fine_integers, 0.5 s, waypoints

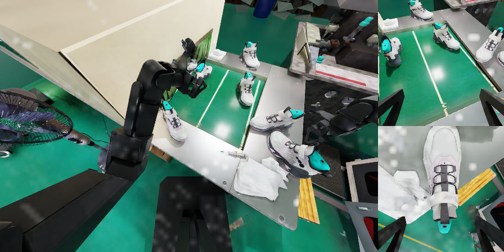R 396 -515 204, -15 -4 -99, 28 -96 -1, 90. L 578 0 347, 55 -68 -49, -78 -63 0, 99. Base. Camera 219 25 616, 49 0 -87, 0 -100 0
39642,-51473,20446,30831,4392,-2484,8970,57838,-43,34745,21586,-10328,12617,9938,0,0,0

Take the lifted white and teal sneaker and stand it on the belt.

37880,-53007,13593,30831,4392,-2484,9018,57780,-113,34767,21463,-10321,12653,9938,-10,6,-10
